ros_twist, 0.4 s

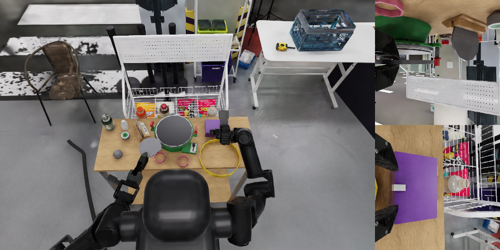R 571 -239 193, 61 -1 -79, -1 -100 1, 58. L 404 176 226, 94 -35 0, 0 0 100, 7. Camera -147 -31 1361, 54 -1 -84, -2 -100 1

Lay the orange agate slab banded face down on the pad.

right_twist: {linear: {x: 0.000, y: 0.000, z: 0.000}, angular: {x: 0.00, y: 0.00, z: 0.00}}
right_gripper: {position: 0.057}
left_twist: {linear: {x: 0.053, y: -0.106, z: 0.001}, angular: {x: 0.00, y: 0.00, z: 0.00}}
left_gripper: {position: 0.000}
